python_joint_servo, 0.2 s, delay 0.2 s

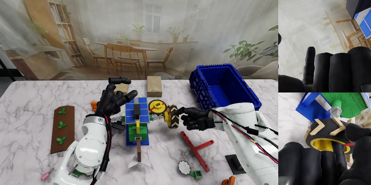R joints -78 -64 82 -87 13 50 33, 500 -161 150, 33 94 11, -28 -2 96, 13, tips -10 -147 193, 0 -157 183, -30 -137 94, -13 -136 82, 2 -128 80. L joints 97 -87 -70 -110 25 13 10, 484 13 295, 33 -93 16, 93 30 -22, 55, tips -49 132 191, -36 193 188, -29 139 86, -18 136 76, 1 130 70. Camera 86 -10 715, 68 0 -73, -1 -100 0
right.servo_j([-1.369, -1.112, 1.430, -1.513, 0.224, 0.876, 0.582])
right.gripper.move(0.013)
right.move_thumb(-0.010, -0.147, 0.193)
right.move_index(0.000, -0.157, 0.183)
right.move_middle(-0.030, -0.137, 0.094)
right.move_ring(-0.013, -0.136, 0.082)
right.move_little(0.002, -0.128, 0.080)
left.servo_j([1.690, -1.521, -1.222, -1.913, 0.428, 0.223, 0.168])
left.gripper.move(0.055)
left.move_thumb(-0.049, 0.132, 0.191)
left.move_index(-0.036, 0.193, 0.188)
left.move_middle(-0.029, 0.139, 0.086)
left.move_ring(-0.018, 0.136, 0.076)
left.move_little(0.001, 0.130, 0.070)

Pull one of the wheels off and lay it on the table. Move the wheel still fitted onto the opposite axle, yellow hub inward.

right.servo_j([-1.371, -1.149, 1.415, -1.536, 0.214, 0.899, 0.549])
right.gripper.move(0.004)
right.move_thumb(-0.010, -0.146, 0.193)
left.gripper.move(0.057)
left.move_thumb(-0.048, 0.132, 0.191)
left.move_index(-0.036, 0.192, 0.188)
